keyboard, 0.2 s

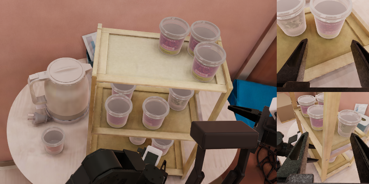R 300 625 491, -87 13 47, 48 -1 88, 62. L 160 883 516, 35 36 86, 92 1 -38, 65. Camera 954, 10 75 66, 99 -13 0

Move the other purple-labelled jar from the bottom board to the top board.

R> x1 L> d2 f2 w2
